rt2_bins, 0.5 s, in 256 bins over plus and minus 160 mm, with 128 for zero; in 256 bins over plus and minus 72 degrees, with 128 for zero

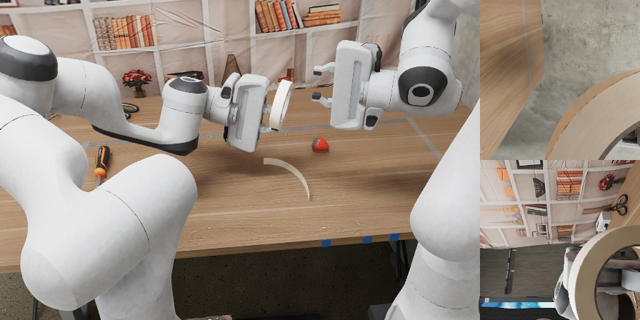R 444 -139 305, 42 91 -3, 0 -3 -100, 50. L 490 -58 187, -41 -90 -14, -2 -14 99, 20. Camera -449 139 773, 80 -9 -59, -12 -99 -1

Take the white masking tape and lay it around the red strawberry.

0 131 132 128 130 128 127 86 133 128 130 124 130 127 255
